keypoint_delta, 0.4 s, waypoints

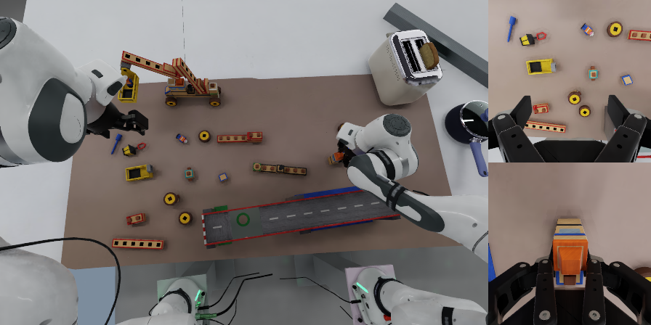R 400 883 231, 0 100 0, -20 0 98, 32. L -305 562 209, -3 100 2, 99 2 10, 87. Camera 934, 1 97 23, 100 -1 0

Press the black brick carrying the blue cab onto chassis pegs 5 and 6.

R469474493492501530507501468
